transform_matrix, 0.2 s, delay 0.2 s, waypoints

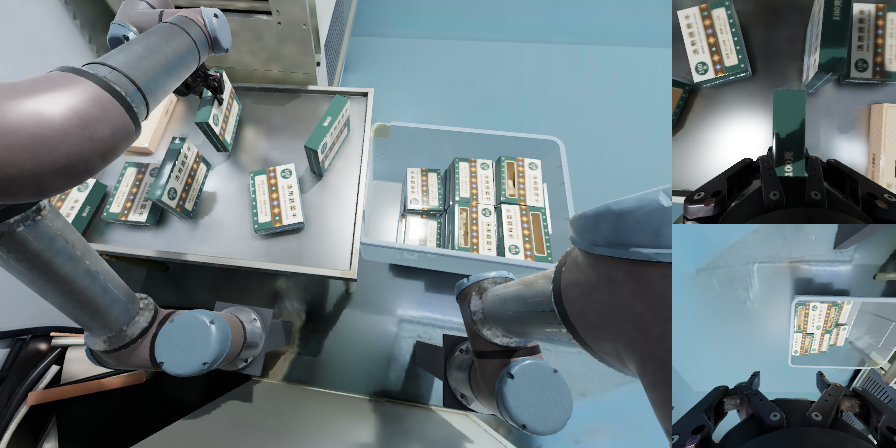R 371 -684 333, 50 -3 -87, 3 100 -1, 88. L 650 502 151, 0 0 -100, -6 100 0, 46. Camera 73 8 766, 34 10 -94, 13 -99 -6
right matrix: -0.868 0.027 0.496 0.371 0.016 1.000 -0.026 -0.684 -0.497 -0.015 -0.868 0.333; gripper: 0.088
left matrix: -0.998 -0.059 -0.002 0.650 -0.059 0.998 -0.004 0.502 0.003 -0.004 -1.000 0.151; gripper: 0.046

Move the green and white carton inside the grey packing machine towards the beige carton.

left matrix: -1.000 -0.004 -0.002 0.630 -0.004 1.000 -0.002 0.561 0.002 -0.002 -1.000 0.131; gripper: 0.005
